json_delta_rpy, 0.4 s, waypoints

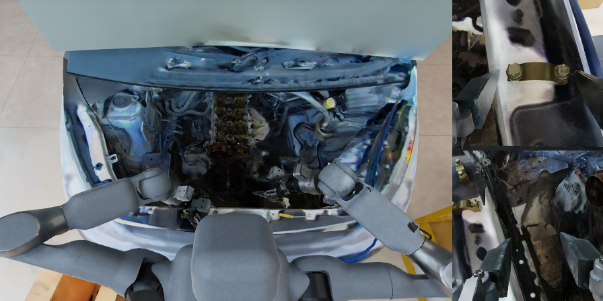R 314 -94 1038, 18 68 -71, 97 -25 0, 48. L 226 60 942, -13 -60 -79, -98 20 1, 70. Camera -32 22 1986, 46 0 -89, 1 -100 1

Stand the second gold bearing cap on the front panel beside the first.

{"right": {"grip": 0.56}, "left": {"position": {"x": 0.7, "y": 3.3, "z": 18.6}, "grip": 0.81}}
